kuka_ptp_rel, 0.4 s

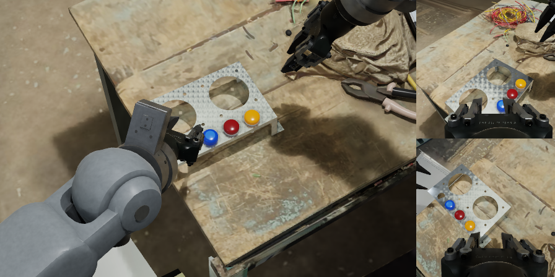R joints 32 36 -86 79 63 -39 -37, 592 -284 188, 27 32 -91, 77 -64 0, 36. L joints 14 -61 44 -98 -79 41 -33, 557 -99 160, 55 -48 -68, -68 -74 -3, 35. Camera 98 49 1005, 44 -17 -88, -37 -93 0

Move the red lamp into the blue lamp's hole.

R: PTP_REL {A1 4.44, A2 1.46, A3 -7.27, A4 0.02, A5 4.67, A6 2.82, A7 1.60}
R: GRIP(34.8)
L: PTP_REL {A1 -6.56, A2 -4.14, A3 7.08, A4 6.57, A5 -4.31, A6 -0.75, A7 3.94}
L: GRIP(35.3)
